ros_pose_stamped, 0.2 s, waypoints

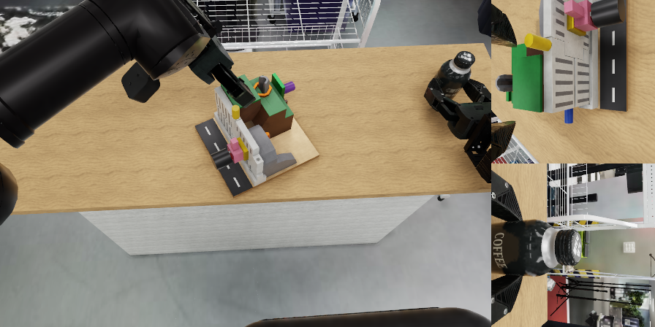R 670 -441 149, 97 -1 -25, -1 -100 0, 63. L 601 37 248, 21 -45 -87, 91 42 0, 85. Camera 136 55 827, 45 -2 -89, -5 -100 0
right_pose: {position: {x: 0.6702, y: -0.4414, z: 0.1487}, orientation: {x: 0.792, y: -0.004, z: 0.611, w: 0.001}}
right_gripper: {position: 0.0633}
left_pose: {position: {x: 0.6008, y: 0.0365, z: 0.2479}, orientation: {x: 0.522, y: 0.814, z: -0.137, w: 0.215}}
left_gripper: {position: 0.0853}

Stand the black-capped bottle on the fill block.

right_pose: {position: {x: 0.6702, y: -0.4412, z: 0.1591}, orientation: {x: 0.793, y: -0.005, z: 0.609, w: 0.001}}
right_gripper: {position: 0.0213}
left_pose: {position: {x: 0.6004, y: 0.0372, z: 0.2543}, orientation: {x: 0.523, y: 0.809, z: -0.139, w: 0.229}}
left_gripper: {position: 0.0860}
